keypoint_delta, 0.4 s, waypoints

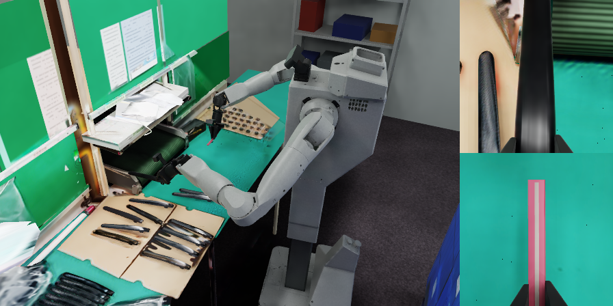R -95 1237 1968, -19 89 -42, -91 0 41, 10. L -344 1204 1544, -69 66 31, 41 1 91, 22. Base. Camera 1338, 0 56 83, 100 0 0

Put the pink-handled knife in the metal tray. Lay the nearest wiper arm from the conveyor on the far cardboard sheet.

R479490558489501506507501498 L489497451487496478507497518
